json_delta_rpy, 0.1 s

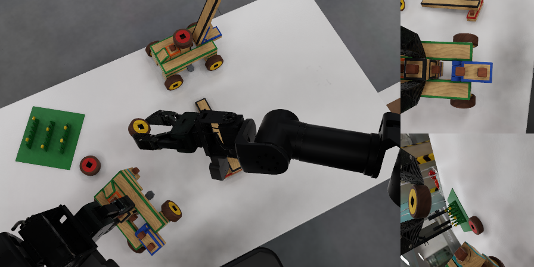R 558 -4 119, 57 69 -44, -56 72 41, 51. L 388 100 127, 15 -41 -90, -24 87 -44, 31. Camera 221 -8 1004, 28 -13 -95, -43 -90 0

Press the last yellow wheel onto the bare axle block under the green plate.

{"right": {"position": {"x": -22.2, "y": -8.4, "z": 10.8}, "rotation": {"roll": 6.8, "pitch": -0.3, "yaw": 0.5}, "grip": 0.11}, "left": {"position": {"x": 0.7, "y": -4.4, "z": 2.0}, "rotation": {"roll": -2.3, "pitch": 0.1, "yaw": -2.7}, "grip": 0.00}}
